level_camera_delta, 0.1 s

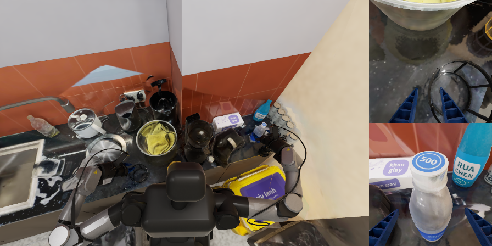R 528 1027 553, -21 53 82, 97 0 24, 96. L -324 1084 335, 52 76 40, 73 -15 -67, 31. Camera 1164, 1 85 52, 100 -1 0

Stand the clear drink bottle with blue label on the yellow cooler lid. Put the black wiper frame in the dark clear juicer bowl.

R497506513500500500498 L504511502500500500499
